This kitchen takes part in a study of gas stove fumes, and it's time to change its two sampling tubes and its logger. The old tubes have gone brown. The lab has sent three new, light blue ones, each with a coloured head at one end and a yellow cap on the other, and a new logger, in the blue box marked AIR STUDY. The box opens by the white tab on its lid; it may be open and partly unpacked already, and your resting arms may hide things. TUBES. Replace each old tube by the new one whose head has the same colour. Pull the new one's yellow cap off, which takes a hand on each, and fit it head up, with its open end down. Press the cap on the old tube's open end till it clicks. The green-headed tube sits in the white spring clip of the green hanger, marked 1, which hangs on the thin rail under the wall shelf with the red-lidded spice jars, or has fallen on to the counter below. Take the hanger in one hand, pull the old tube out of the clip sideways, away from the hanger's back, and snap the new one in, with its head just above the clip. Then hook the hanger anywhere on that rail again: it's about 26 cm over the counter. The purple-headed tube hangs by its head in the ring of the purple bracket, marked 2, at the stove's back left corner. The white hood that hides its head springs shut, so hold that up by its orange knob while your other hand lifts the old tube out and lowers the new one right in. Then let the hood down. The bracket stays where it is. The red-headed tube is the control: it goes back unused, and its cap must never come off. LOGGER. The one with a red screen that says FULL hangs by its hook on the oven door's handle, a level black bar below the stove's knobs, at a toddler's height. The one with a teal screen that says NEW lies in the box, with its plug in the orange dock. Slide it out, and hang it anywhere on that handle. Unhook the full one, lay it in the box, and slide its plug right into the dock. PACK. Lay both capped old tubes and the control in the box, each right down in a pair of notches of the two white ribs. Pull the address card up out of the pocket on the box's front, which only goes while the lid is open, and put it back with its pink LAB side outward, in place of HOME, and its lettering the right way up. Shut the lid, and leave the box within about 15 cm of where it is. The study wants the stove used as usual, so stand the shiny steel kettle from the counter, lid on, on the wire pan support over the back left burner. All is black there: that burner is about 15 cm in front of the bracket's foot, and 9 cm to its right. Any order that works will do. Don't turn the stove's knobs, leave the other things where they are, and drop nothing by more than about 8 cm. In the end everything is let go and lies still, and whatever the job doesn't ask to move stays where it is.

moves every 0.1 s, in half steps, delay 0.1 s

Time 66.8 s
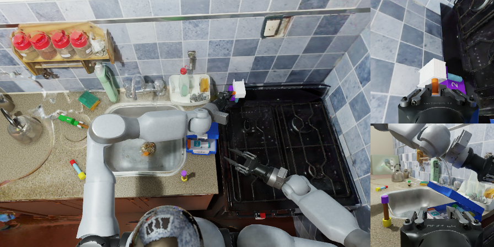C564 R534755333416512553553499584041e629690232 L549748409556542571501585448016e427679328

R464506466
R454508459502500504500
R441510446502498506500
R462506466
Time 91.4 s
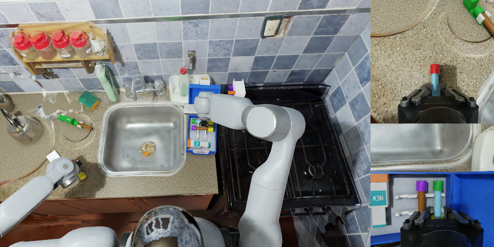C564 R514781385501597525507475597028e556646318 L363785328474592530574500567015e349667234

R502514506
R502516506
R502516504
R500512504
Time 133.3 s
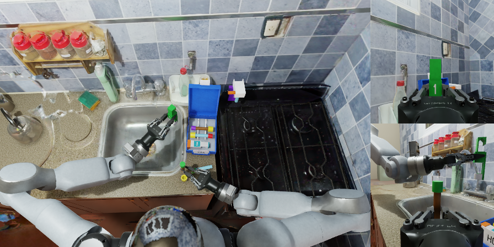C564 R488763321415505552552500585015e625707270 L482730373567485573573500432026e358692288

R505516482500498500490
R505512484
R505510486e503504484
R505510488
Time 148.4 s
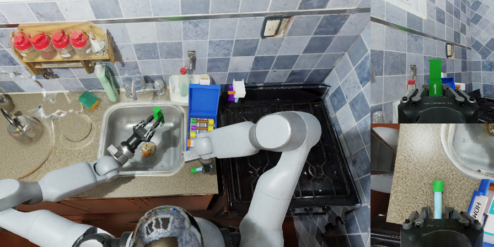C564 R514785326500600500479500598035e559634308 L467730371567485572573500432026e351691273

R498502504
R498500504
R498500504
hold
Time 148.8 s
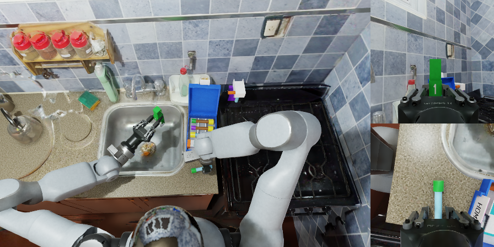C564 R513786326500600500479500598035e560635309 L467730371567485572573500432026e351691273

hold
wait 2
R500500500500498500464
R500500500500498500464
R500500500500500500476
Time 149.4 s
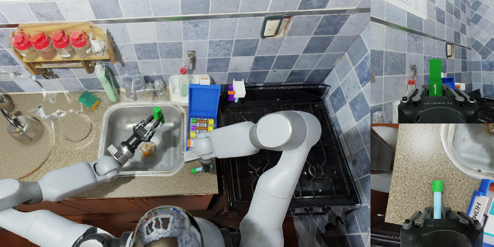C564 R513786326500600500478500598015e560635309 L467730371567485572573500432026e351691273

R500500500500500500485
R500500500500500500485
R500500500500500500485
R500452500
R498404500
R481400515507506514490
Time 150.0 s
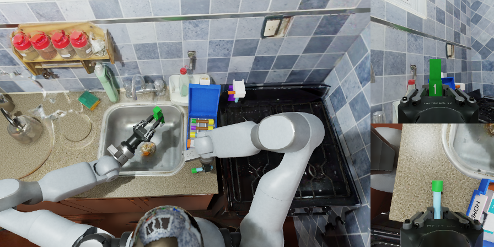C564 R513777326500600499479501598015e563632304 L467730371567485572573500432026e351691273

R471424520511512525490
R467458518508516531490
R463478520508518535490
R465490518508518535490
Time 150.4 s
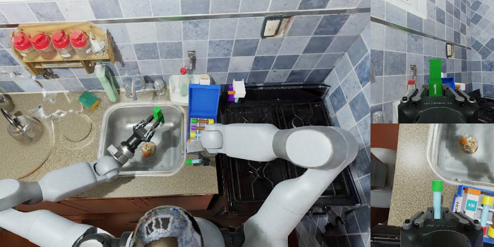C564 R506766331479598508490490599015e575628294 L467730371567485572573500432026e351691273

R465492516508518535490e561526488
R463492514508518535490e559532492
R467494516508518533490
R465494514506518534490
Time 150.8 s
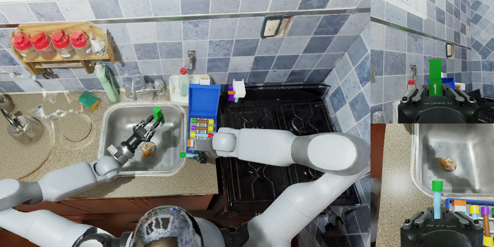C564 R498763336458589519506482598015e588635293 L467730371567485572573500432026e351691273

R463494514506516534490
R465492514506516534490
R465494514506518534490e554566507
R465494514506518534490e549572511
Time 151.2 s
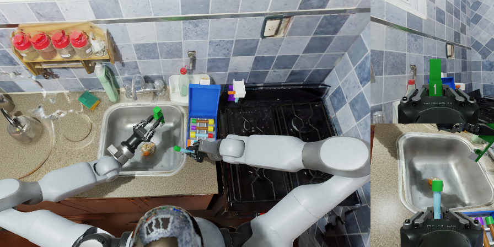C564 R491761342440574531524480595015e598645294 L467730371567485572573500432026e351691273

R461492514506516534490
R461492514508516535490
R461492514508518535490
R461494512506518534490
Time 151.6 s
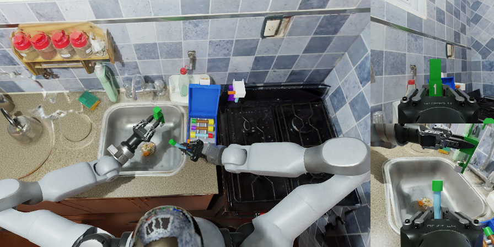C564 R483758346428554544541481589015e604659298 L467730371567485572573500432026e351691273

R461494514506516534490e508580533
R463496516506516534490e502586536
R465496520506518534490
R463496518506516532490
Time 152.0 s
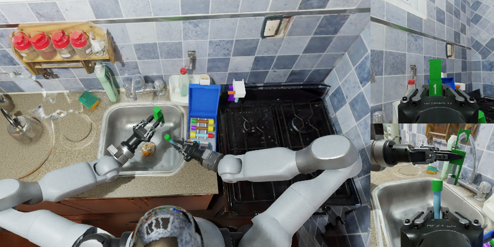C564 R474755351424529558557489581015e602677306 L467730371567485572573500432026e351691273

R461496516506516532490
R461496520508516535490
R457496519508516535490e472618530
R460502526503510520490e483594515
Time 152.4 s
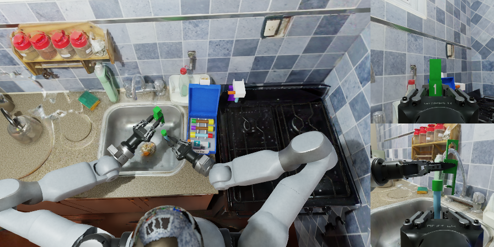C564 R468753355426509566567498575015e598690313 L467730371567485572573500432026e351691273

R468504528500504508490
R474496530
R479498523500500502490
R483496517e500530496
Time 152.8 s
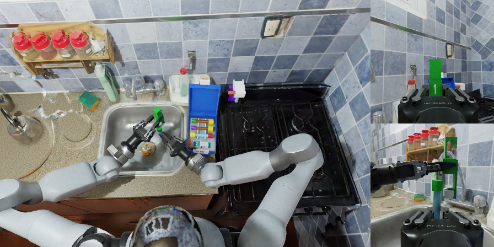C564 R463754361427507568568501573015e595700315 L467730371567485572573500432026e351691273

R485496511502500502490e504534492
R491498513
R491500513
R487498511
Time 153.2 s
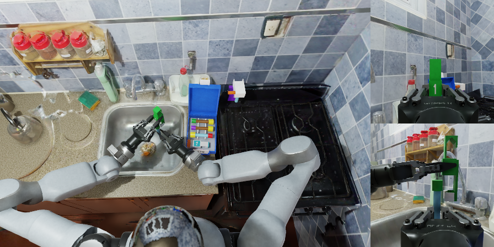C564 R460753363427506568568501573015e594704315 L467730371567485572573500432026e351691273

R487498509500500502490e498520498
R492498506e502524494
hold
hold
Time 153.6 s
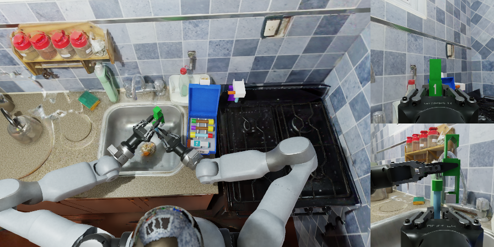C564 R459753365427505568568502573015e594706315 L467730371567485572573500432026e351691273

hold
hold
R504500504
R508502508
R511502513
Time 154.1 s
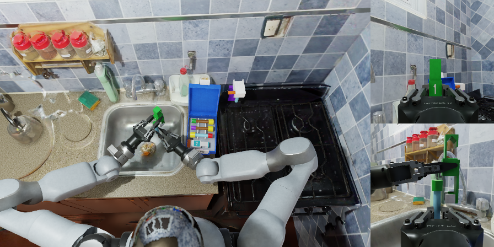C564 R459753365427505568568501573015e595706314 L467730371567485572573500432026e351691273

R511500515
R507498510e511512489
R508498508e513516487
R509500509
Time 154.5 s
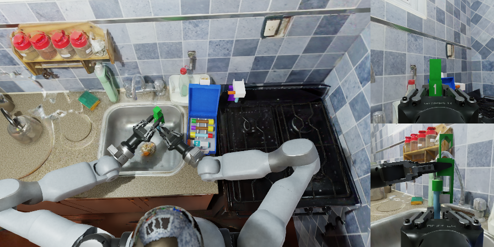C564 R461753367427505568568502573015e596707313 L467730371567485572573500432026e351691273

R509502511
R511502513
R515502517
R517502519
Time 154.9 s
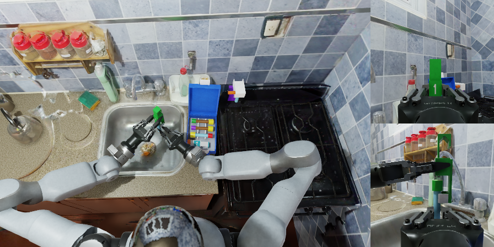C564 R461753368426505567567502574015e598708312 L467730371567485572573500432026e351691273

R517506519e509512491
R511508513e509516491
R506508506
R506504506
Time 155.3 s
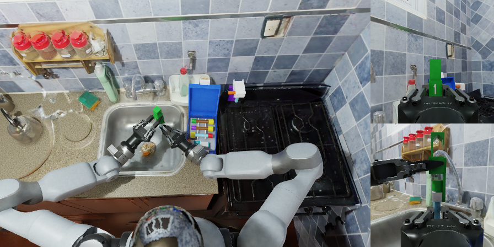C564 R463754370426505568568502574015e599708310 L467730371567485572573500432026e351691273

R506502506
R506502506
R506502506
R506502506
R506502504
R504502504
R504502504
R506502504500502500526
R506502504500502500526
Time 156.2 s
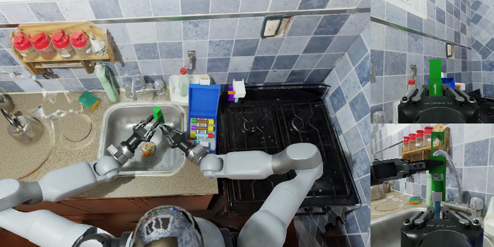C564 R463754370427505568568502573018e599709310 L467730371567485572573500432026e351691273

R502500502500502500521
R492498492500498502506
R491498491
R492498494
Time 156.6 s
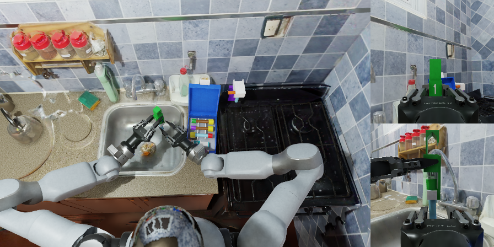C564 R465755371428505569569502572040e600709310 L467730371567485572573500432026e351691273

R496498496
R519498477
R543496459500498498500
R559502453
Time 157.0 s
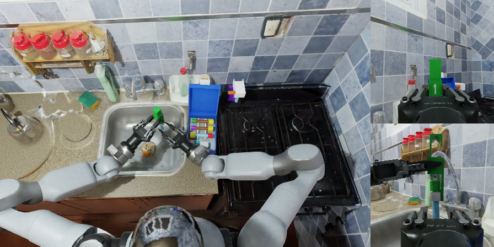C564 R468754367427505568568501573040e603707306 L467730371567485572573500432026e351691273

R560506464495492488500e566470432
R564512472489484477500e571454420
R560504496491486477500 L470500496502492500490
R546500501493488482500 L438498494502484500490
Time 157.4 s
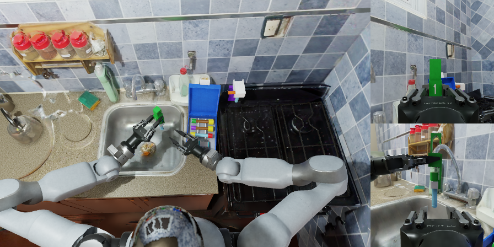C564 R479757360422518560561498579040e614701295 L465729371566484574575501433026e350691271

R538504500493488482500 L424500491500480500490
R526502502497494488500 L458500491500488500490
R526502504497494490500 L458496495500488498490
R530510496493488486500 L442496498502482498490
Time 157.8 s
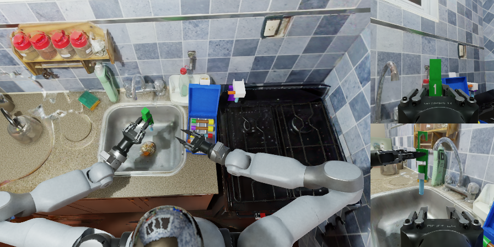C564 R484758359420530551552495585040e619694288 L451729370555484582583501444026e347692260

R542506505495490482500 L426498500500478500490
R530502508497496488500 L458500495500488500490
R528504506497494488500 L456498501500488500490
R534510500493488484500e511494477 L442496504500484500490
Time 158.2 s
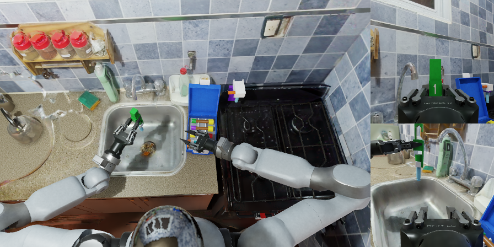C564 R489759358420539545547494588040e621691284 L441729370548484586588501452026e346692253

R542506507495490482500e512494475 L425498507500480500490
R527500510499496490500 L458496505500488500490
R526502506497494490500 L455498507500488500490
R534508500493490486500 L439496510502484500490
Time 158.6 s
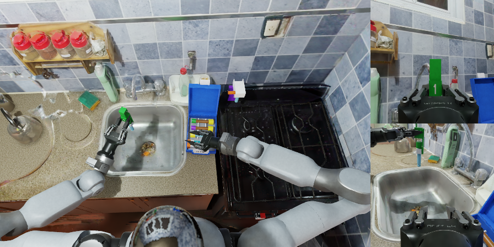C564 R494761357421549537539493592040e622690281 L430729371538484591592500462026e345693246

R542506507495490482500 L425496513502480500490
R528504508497494488500 L453496509500488500490
R528502506497494490500 L455494513500488500490
R534508500493490484500 L441494520502486500490
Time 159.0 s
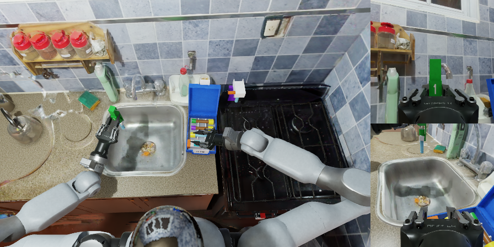C564 R500762356424558530532493595040e622687281 L418729373528484595596500472026e345693242

R538508504493488482500 L426496526502482500490
R524504505497492490500 L451496519500488500490
R526506506497494488500 L457494523500490500490
R532510498493490484500 L446494533502490500490
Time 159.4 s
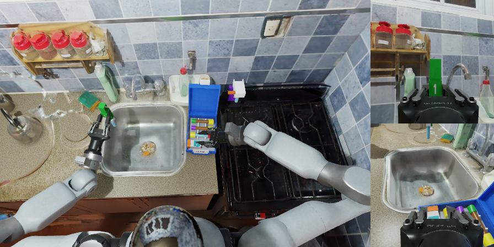C564 R506764356428566521524495597040e622685282 L407729377519484597598500481026e345693241

R536506502495488482500e493492512 L431496540502486502490
R526504506497494488500e498500506 L456496525502490502490
R522502505497494490500 L460496528500492500490
R530508498493488486500 L450496539500492500490
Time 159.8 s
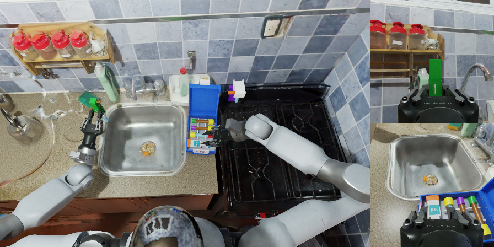C564 R511765355434574514516496599040e621683284 L397729383512484598599500488026e345693243

R536508502493488482500 L437492548502488502490
R524504505497494488500 L460494532502492502490
R500522506498496494500 L460494530502494500490
R488544503496496494500 L448496539500490500490
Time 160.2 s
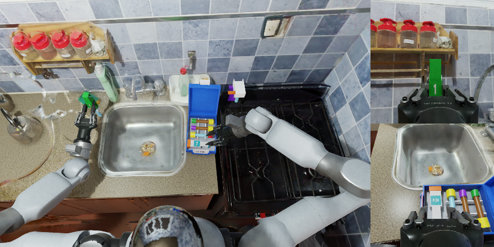C564 R515767355440580508510498599040e618681288 L388729390507484599600500493026e346692247

R482556501496496492500 L437492548502488500490
R490536501 L462494532502494500490
R498516500 L462494532502494502490
R504504502 L451496543500492500490
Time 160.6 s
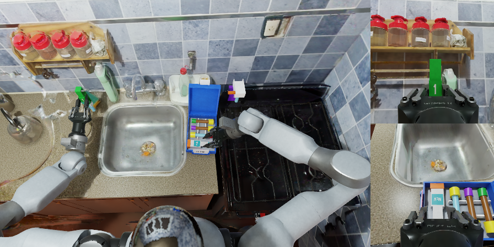C564 R512774355443582505508499600040e615682292 L379729398501484599600500499026e346692252

R504502502 L443492553502492500490
R504502502 L462492534
L466494536
L459500550
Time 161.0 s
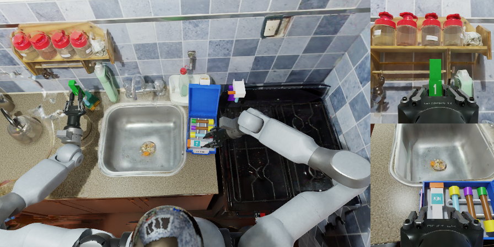C564 R513774355443582505508499600040e615681292 L371729406498484599600500502026e347691258

Re496488504 L453494555
Re496486504 L464496538500496502490
L476498533
L484500535
